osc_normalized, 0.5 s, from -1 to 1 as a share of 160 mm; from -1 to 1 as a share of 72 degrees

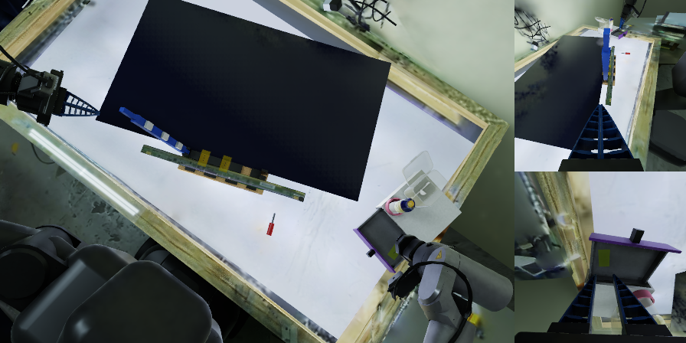R 485 -419 61, 18 -1 -98, 7 100 0, 29. L 271 396 186, 41 -75 -53, -88 -48 1, 0. Camera 249 -66 927, 18 9 -98, 60 -80 4

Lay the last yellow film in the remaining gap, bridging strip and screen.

[0.025, 0.005, -0.171, 0.000, -0.002, 0.007, 0.43, 0.000, 0.000, 0.000, 0.000, 0.000, 0.000, 1.00]
